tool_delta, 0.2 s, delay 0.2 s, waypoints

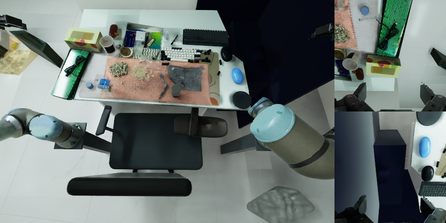R 676 555 538, 0 89 46, -100 -2 4, 87. L -637 526 557, 1 86 52, -100 1 1, 88. Camera 957, 0 94 33, 100 0 0

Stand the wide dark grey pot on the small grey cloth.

R475556537489508477500
